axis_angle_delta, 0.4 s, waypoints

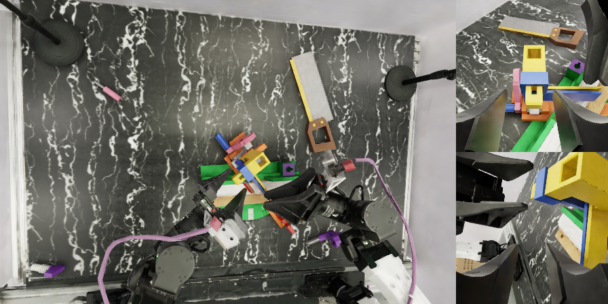R 323 -18 183, 32 93 -16, 44 -30 -85, 32. L 360 67 195, 64 -76 -13, -77 -64 -3, 50. Camera 458 179 723, -6 -18 -98, 2 -98 18

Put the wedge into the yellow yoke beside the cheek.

right position: 0.0 0.0 0.1; rotation: 0.73 0.60 -0.34 0.4
left position: -1.0 0.5 -1.2; rotation: 0.50 0.75 -0.43 2.4; gripper: 5.2
